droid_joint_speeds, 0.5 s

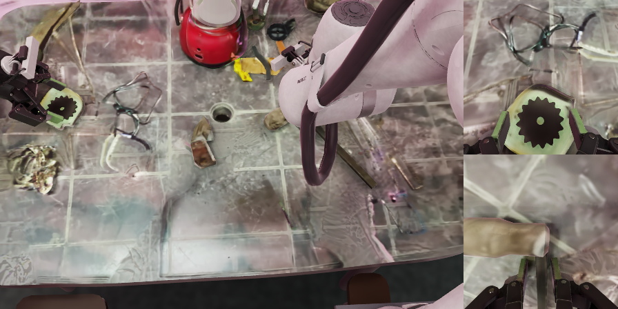R joints 15 18 -2 -142 2 161 -25, 462 -225 12, 0 0 -100, 62 -79 0, 34. L joints -100 -62 117 -128 28 143 91, 513 317 25, 3 -63 -77, -100 -5 0, 78. Camera -7 -4 854, 42 -5 -90, -4 -100 4

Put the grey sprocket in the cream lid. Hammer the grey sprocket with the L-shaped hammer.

[0.03, -0.45, -0.04, -0.03, -0.08, -0.42, 0.06, 0.39, 0.35, 0.13, -0.41, -0.02, -0.15, -0.36, -0.01, 0.14]
